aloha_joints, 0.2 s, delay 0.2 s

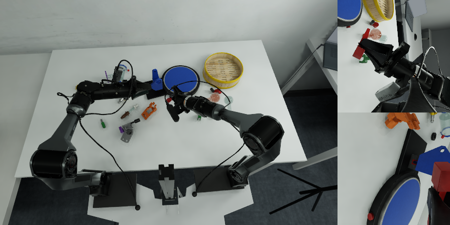R joints 35 92 -50 -22 1 -71, 348 -42 134, 63 45 -63, 47 42 78, 7. L joints -7 80 -61 -75 64 20, 297 66 290, 24 -91 -35, -12 -38 92, 29. Camera -144 -4 924, 46 -1 -89, -6 -100 -1
[-0.115, 1.398, -1.061, -1.311, 1.114, 0.358, 0.29, 0.618, 1.606, -0.870, -0.384, 0.016, -1.242, 0.07]

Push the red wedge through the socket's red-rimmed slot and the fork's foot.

[-0.153, 1.257, -0.992, -1.287, 1.092, -0.030, 0.30, 0.542, 1.540, -0.792, -0.667, -0.379, -0.864, 0.00]
